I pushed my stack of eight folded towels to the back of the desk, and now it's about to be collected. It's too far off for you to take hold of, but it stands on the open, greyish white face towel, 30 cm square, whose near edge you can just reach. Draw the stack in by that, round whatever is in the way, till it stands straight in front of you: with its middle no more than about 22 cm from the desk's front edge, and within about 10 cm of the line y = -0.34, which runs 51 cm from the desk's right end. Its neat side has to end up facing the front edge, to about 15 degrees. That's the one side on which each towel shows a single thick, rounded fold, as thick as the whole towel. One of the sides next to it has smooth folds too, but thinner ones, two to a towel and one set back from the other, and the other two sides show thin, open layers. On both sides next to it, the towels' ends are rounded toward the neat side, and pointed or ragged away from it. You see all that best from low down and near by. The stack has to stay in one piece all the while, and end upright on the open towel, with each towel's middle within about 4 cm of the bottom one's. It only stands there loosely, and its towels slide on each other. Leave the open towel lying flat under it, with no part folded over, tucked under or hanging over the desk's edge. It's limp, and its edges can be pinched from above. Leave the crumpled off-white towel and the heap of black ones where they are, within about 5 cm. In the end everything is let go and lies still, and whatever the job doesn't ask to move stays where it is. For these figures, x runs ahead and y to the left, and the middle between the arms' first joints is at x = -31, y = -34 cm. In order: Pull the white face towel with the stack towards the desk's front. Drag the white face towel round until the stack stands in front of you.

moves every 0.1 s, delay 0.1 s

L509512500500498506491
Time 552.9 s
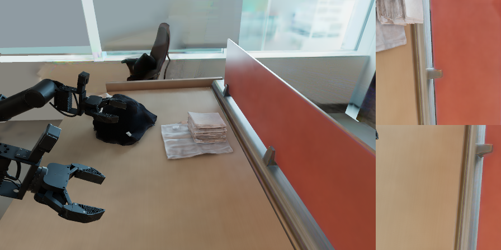C531 R457621354579557523528499404108e343614314 L443621464596526496496500400108e301615463

L519524500499496511491
L525523498499496511493e540507509
L525523498499497511489e542505511
L525525500500497512491
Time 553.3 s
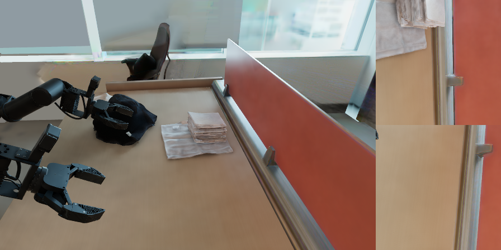C531 R457621354579557523528499404108e343614314 L450631464591541501501498400099e311617463

L526524500499496512493
L526524498499496512489
L526524499499496512491e547496502
L525524498499496512494e546493504
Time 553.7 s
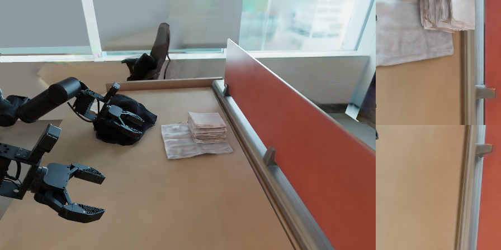C531 R457621354579557523528499404108e343614314 L460644464581559506509497400086e331617462

L526524502500496512489
L526525499499496512491
L525524498499496512493
L523522499499497511489e542484501
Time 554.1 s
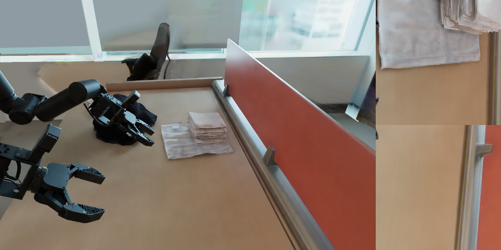C531 R457621354579557523528499404108e343614314 L469656464569572509515498401076e347613462

L520518499499498509491e536483507
L516514503500498508494
L513511500500498506500
L511508498500498505500
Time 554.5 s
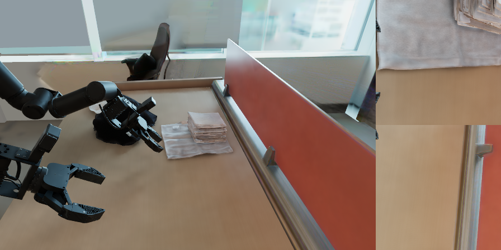C531 R457621354579557523528499404108e343614314 L474661464561579510518499402069e357609462

L508508499500498504500e515488509
L506504500e511490514
L505504505501500502500
L505505501500500503500
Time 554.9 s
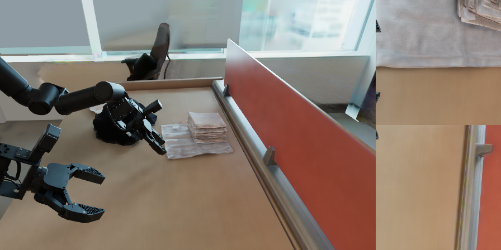C531 R457621354579557523528499404108e343614314 L477665465557582511520500402069e363605464

L506504499500499503500
L506504499
L505503499500499502500e509491509
L503501500e506493510
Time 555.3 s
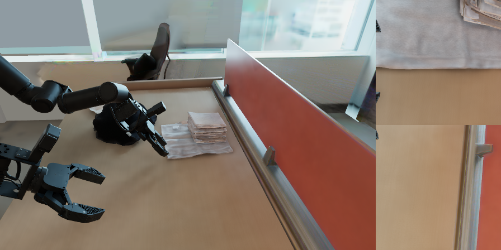C531 R457621354579557523528499404108e343614314 L478666463554583510521499402069e366603464

L502499504
hold
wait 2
L507506503499501505500
L512511505498501509500
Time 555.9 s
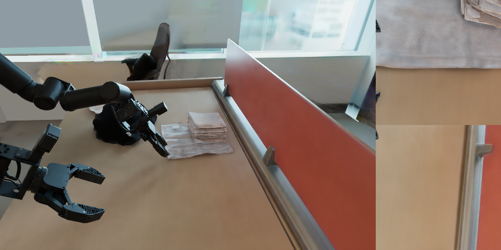C531 R457621354579557523528499404108e343614314 L479669465550586510520500402069e372596465

L515507506499500509500
L513504503499500507500
L507502501499501504500
L503503501
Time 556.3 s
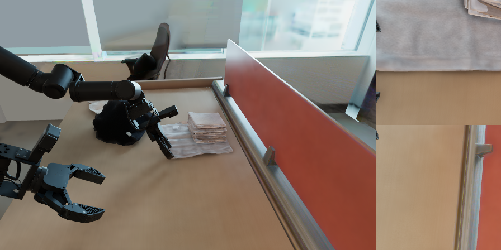C531 R457621354579557523528499404108e343614314 L484671466543590509520500402069e381587464

L501507500
L499509499e502496503
L500506499e502496504
L500506505
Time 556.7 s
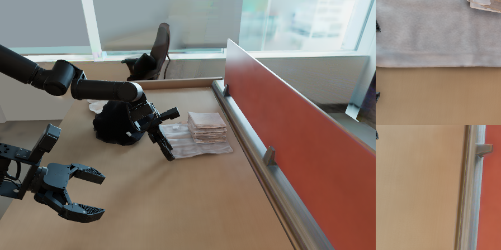C531 R457621354579557523528499404108e343614314 L484674466543590508519500402069e383584463

L500507501
L500505499
L500502498500500500460
L500500499500500500460
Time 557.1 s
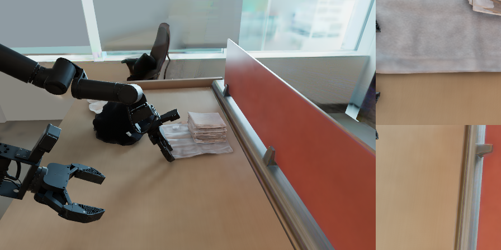C531 R457621354579557523528499404108e343614314 L483676467543590509520500402061e384583463

L500500498500500500460
L499502497499500500460
L497503500500500501467
L496504502500500501479
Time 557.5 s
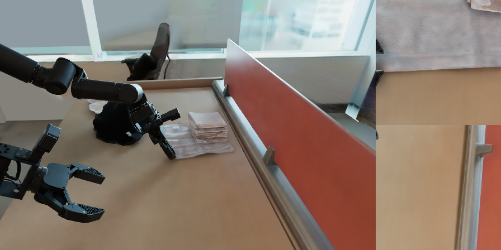C531 R457621354579557523528499404108e343614314 L485674466544590508520500402009e384583463

L495505502500500501491
L496504501500500501491
L496504500500500501491
L497503500
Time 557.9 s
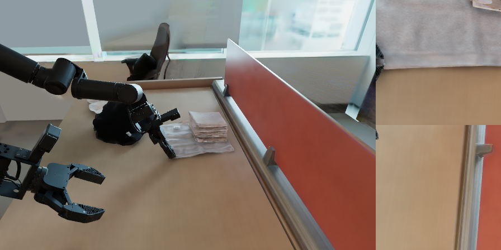C531 R457621354579557523528499404108e343614314 L484675466544590509520500402009e383583463

L497503500
L498502500
L498502500
L498502500
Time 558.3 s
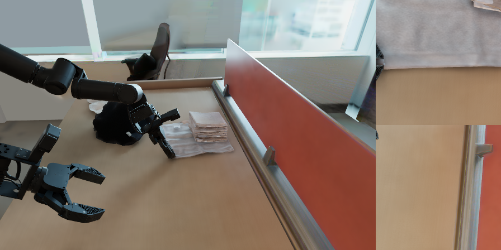C531 R457621354579557523528499404108e344614314 L484675466543590509520500402009e383584463

hold
R500504500499500502496 L496495492
R500508500499501505500 L493490485
R501508501499501505492 L492492472
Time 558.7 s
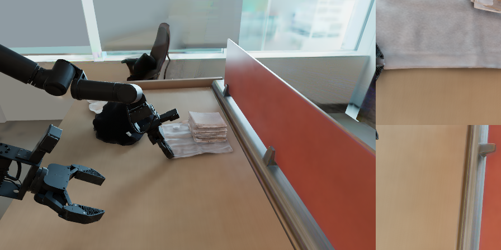C531 R456623354577560522528499404106e345614314 L481674464541591510520501402009e381587463

R502505501500501504493e511498499 L493493465
R501506500500501504495e509497494 L493495460
R502506496499501503494 L493495460
R501506498499501503495 L493495460e491512494
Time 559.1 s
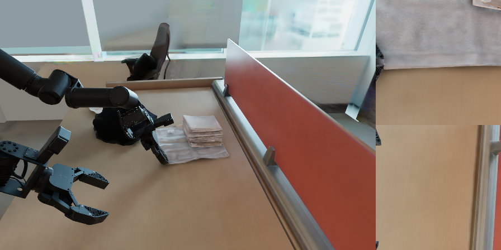C531 R456626354574564521527500404099e349614316 L476674452541590510520502402009e376594461

R500506500499501504500 L493495460e492510495
R501506501499501504494 L492495464
R502506498499501504495 L491495462
R501507499499501504500 L491495460
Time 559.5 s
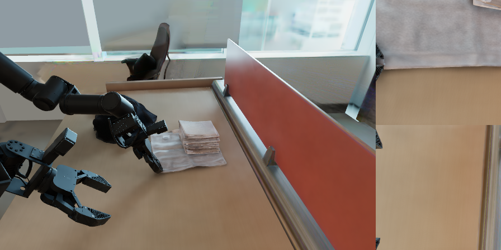C531 R456628354570569519526500403092e353614317 L471674438541590510520502402009e372599457

R501507500499501504495 L491495461e493507493
R500507501499500504500 L490494462e494506495
R500506500499500503500e507495493 L490495465
R501506499499501503494 L487495464
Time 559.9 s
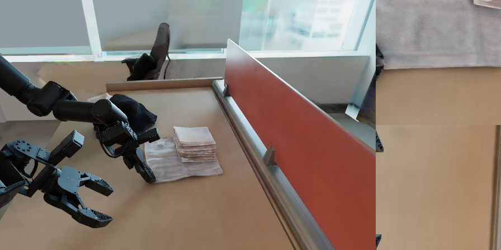C531 R456631354566573517524500403087e356612315 L465674423542590510520502402009e368603453

R500507500499501504495 L485494465
R500505502500500503500e507494491 L487494470
R501504501500500502500e505492484 L492495477
R500505498498500502495 L493495482
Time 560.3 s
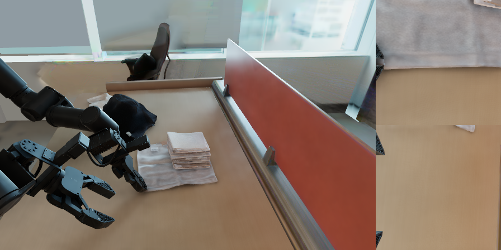C531 R456633354564575516524501403083e358611313 L459674414542590509520501402009e365605451

R500505500499500503495 L494494485
R500503501e505492485 L495494487e501499507
R501502501e504489479 L497494489e504497510
R499504498498500502500 L500494493
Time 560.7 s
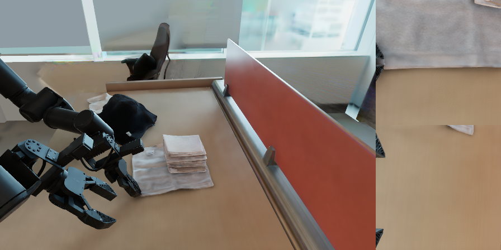C531 R456634354562577515523501403079e360608308 L455674409541591509520501402009e364606451

R498505501 L500494493
R501502500e504490484 L500494492499499498491
R500502501e504487479 L499494491e504497507
R499502498499500501500 L500494492e507494509
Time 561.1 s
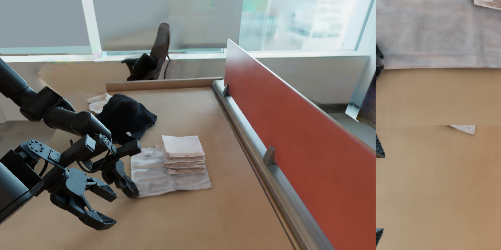C531 R456635354561578514522500403079e361606304 L453674407541591509521500402009e364606453

R499501501 L503494497
Re503496496 L505494498
Re502497496 L505493498
L505493498
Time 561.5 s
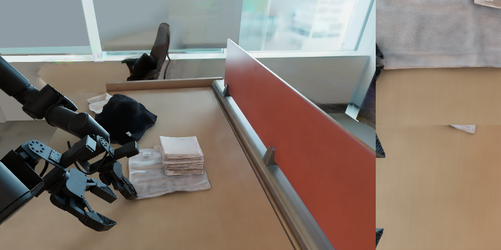C531 R456636354560578514523500403079e361604301 L453674406542590509520501402009e364605454

L505494498
L505494498
L505494499
L504496499
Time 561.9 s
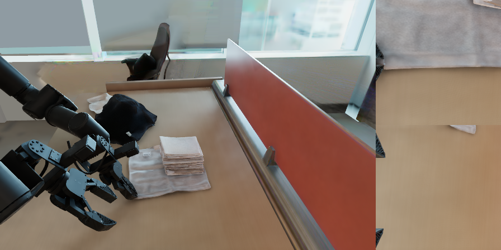C531 R456635354560578515523501403079e361604301 L453673406542590509520500402009e365605454

L502498500
hold
hold
R500505500499500503500 L501499500500500500520
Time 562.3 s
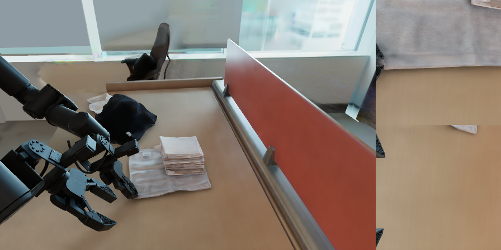C531 R456636354560579514523501403079e362604301 L454673406543590509520500402010e365605454

R499509500499501505500 L501500500500500500520
R500510501499501505491 L500492500500500500533
R500510502499501506492e512489493 L499486501500500501523e507494509
R500509501498501505489e513487490 L497476506498503500526e505493524
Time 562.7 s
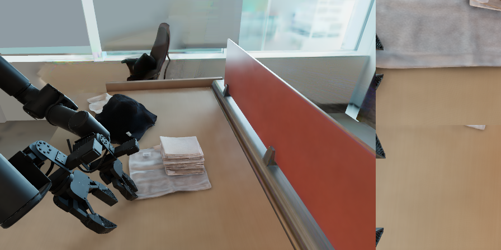C531 R456640355554584512521501402071e365602301 L453669406542590507520499402042e365604459

R501508497497500504493 L495469515497507499517
R499507501499500504500 L494471515496508499510
R499507508 L492472516496508499505
R499508517e504501504 L488471517496509499500
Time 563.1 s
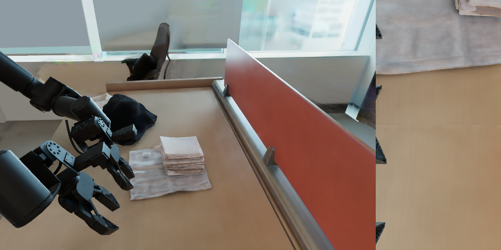C531 R456642355550586510520500402066e368600301 L450659410543590499510494401055e365602469

R497508518e503501504 L490475517496507499500e496489535
R498508516 L485482518496509499506e492488538
R498508518 L480483521497512499506
R497508519 L480485521497510499505
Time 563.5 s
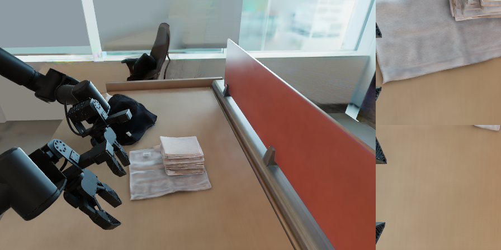C531 R455646363550586511520500402066e369602304 L443649419543589486494487401060e360597484

R497507518 L479487520497510500508
R498508518 L475488521496511500507
R498508518 L478488522497510500505
R497508518 L477488522497510500507
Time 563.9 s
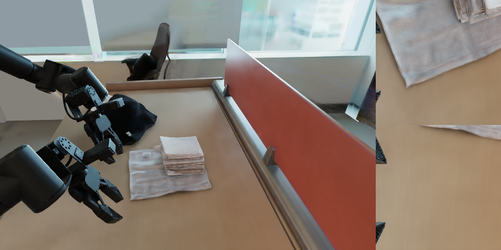C531 R454649369550586511520500402066e369604308 L435645426541588477481483403067e354593495

R497508519e503503509 L476487521496511500506
R498508518e503502508 L478488522497510499505
R498508517 L477488521497510499508
R498508519 L475488522497511500507
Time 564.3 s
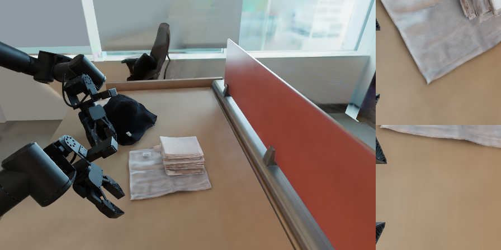C531 R453652375550586510520500402066e370605312 L426639433537586465466477409074e347586506

R497507518 L478489522498510500505
R497507518 L478488522497510500508
R498508519 L475487522497511500506
R497508519 L478488523498509499505e476470522
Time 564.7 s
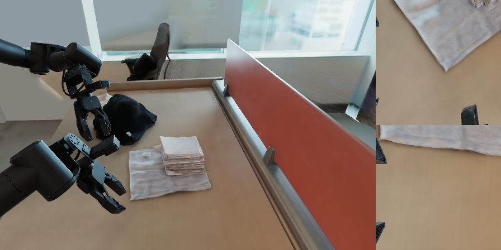C531 R452655382550586510520500402066e370607317 L417634441530584455452473417083e338578514

R497507519 L477488521497510499508e474465522
R497508519 L474488523497511500507
R497508519 L477489522498510500505
R497508518 L477489521498510500508
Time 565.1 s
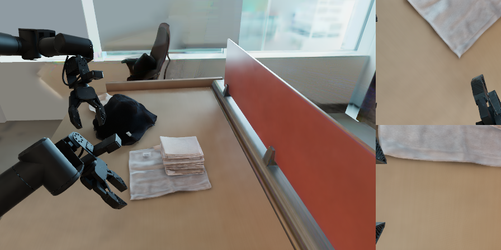C531 R451658389550586510520500402066e370608322 L408628450524581447439470426090e328563521

R498508519 L474489522497511500506
R498508518 L475491522498510501505
R497508519 L474492522498510501508
R498509518e506498507 L474490521497510501507
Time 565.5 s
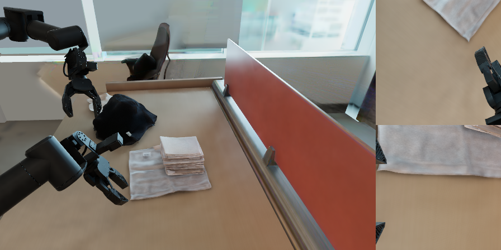C531 R451661395550586510520500402066e371609326 L399622457517578439428467439097e319544524

R497508518e507497505 L474494523498509501505
R499505509 L485498514499505501500
R499504508 L489498512499504501506
R499504508 L490494510498505500506
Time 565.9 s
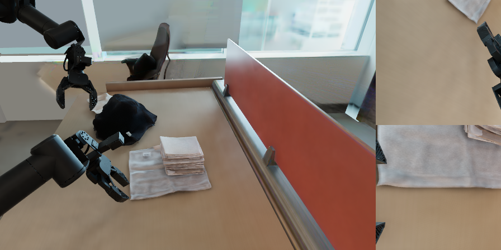C531 R450664400550586510520500402066e372608328 L391620462509576435422465448102e315528523

R498504510 L490495513499504500505
R499503508 L492496510500503500500
R500502506e507496498 L494497508500502500500
R500502505e508495496 L495497506499502500500
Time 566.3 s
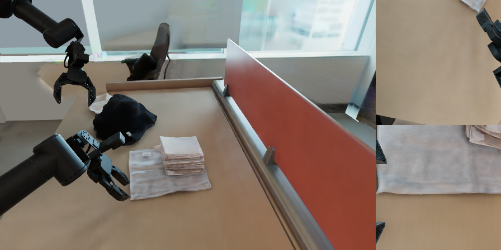C531 R449665403550586511520501402066e373608330 L388618466506575434420464452108e314523522

R501502503 L495498506499502500500
R499502504 L496498506500502500500
R499502505 L496497506500502500500
R499501505 L497498505
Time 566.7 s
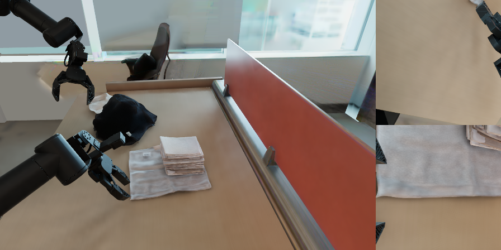C531 R449666404550586511520500402066e374607329 L385616468503574433418464456108e313522521

R500500503 L499500504
Re504497497 L500500502
Re504497497
hold
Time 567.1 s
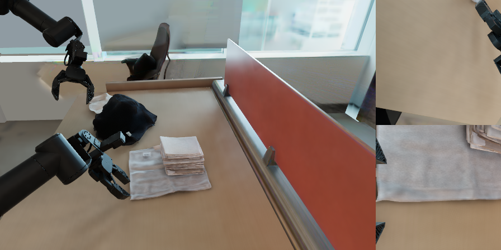C531 R449666405550586511520500402066e375607329 L385616468503574433418464456108e313521521

hold
hold
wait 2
R506505501499500504500
R512510502498500508500
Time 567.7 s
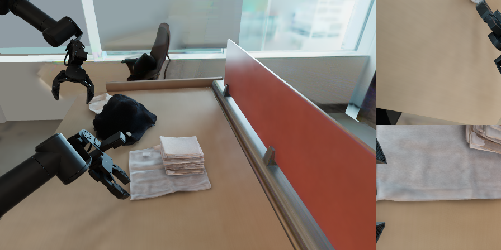C531 R449668405548587510521500402066e377606331 L385616469503575433418464456108e312521521

R517508503499501508500
R517505503499501507500
R513504502499501505500e520484510
R508504502e514488502
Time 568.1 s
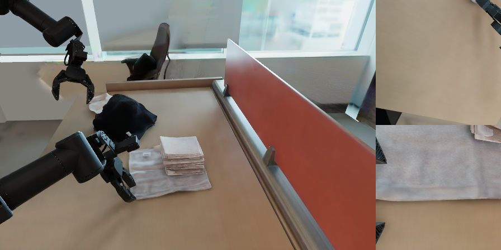C531 R455671406538592509519501402066e383602336 L385616469503575433418464456108e312521521

R504506499
R500508498
R501506499
R501507499
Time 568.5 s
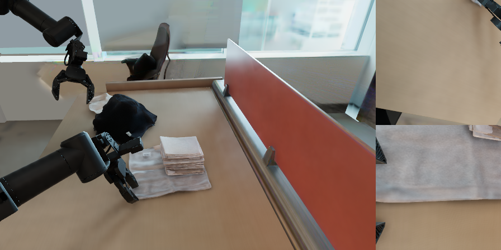C531 R455674406538592508519501402066e385600336 L385616469503575433418464456108e312521521

R500508500
R500505501e505495498
R499502501500499500460e506495497
R501500498499499500460
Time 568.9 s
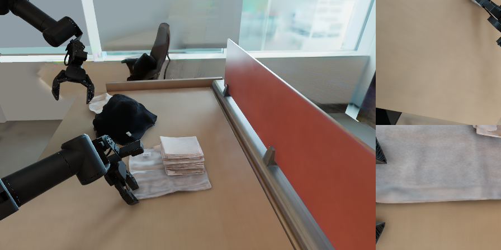C531 R455675407538592509520501402050e386599336 L385616469503575433418464456108e312521521

R501501497499500500460
R500503496499500500460
R498504497499500501469
R496505498499500501477
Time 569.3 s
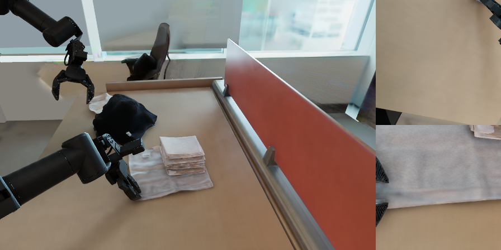C531 R457674406539592508519501402012e387598336 L385616469503575433418464456108e312521521

R495506499499500501489
R496505499499499501491
R497503499500499501491
R497503499500500501491
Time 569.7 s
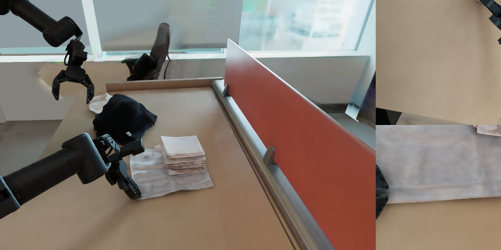C531 R456675406539592508520501402009e387598336 L385616469503575433418464456108e312521521

R497502499
R498502499
R498502499
R498502499
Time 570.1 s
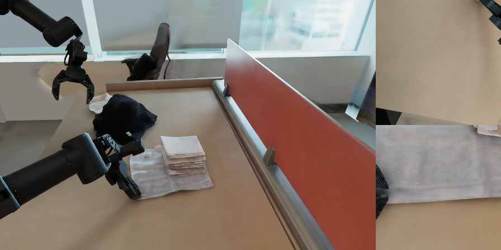C531 R456675406539592509520501402009e386599336 L385616469503575433418464456108e312521521

R498502499
R498502499
R498502499
R498502499
R498502499
R498502499
R498502499
R498502499
R498502499
R491497496
R483492494
R474494490
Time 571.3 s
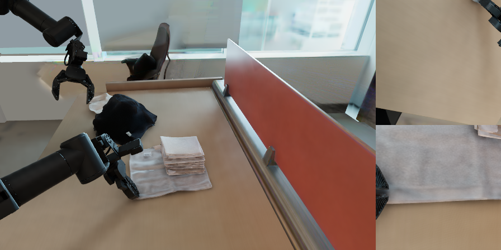C531 R452674405538592508520500402009e384600333 L385616469503575433418464456108e312521521

R468496490
R465498490
R465499491
R465499490
